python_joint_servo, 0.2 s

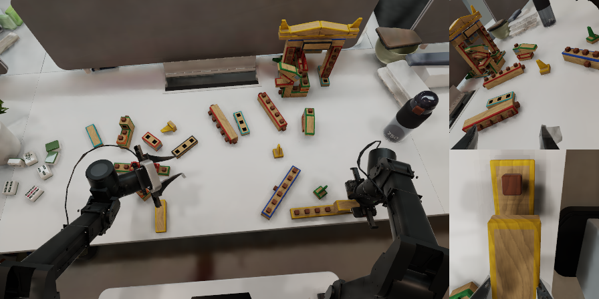R joints -22 93 65 -61 -1 67, 260 -407 59, 0 0 -100, -100 -1 0, 31. L joints -9 90 43 34 56 40, 368 99 183, 38 -91 -15, -84 -27 -46, 44. Camera 39 -28 903, 46 -1 -89, -7 -100 -2
right.servo_j([-0.387, 1.626, 1.128, -1.063, -0.011, 1.173])
right.gripper.move(0.031)
left.servo_j([-0.163, 1.578, 0.756, 0.590, 0.980, 0.700])
left.gripper.move(0.044)

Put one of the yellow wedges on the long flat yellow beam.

right.servo_j([-0.389, 1.622, 1.112, -1.043, -0.015, 1.172])
right.gripper.move(0.020)
left.gripper.move(0.045)
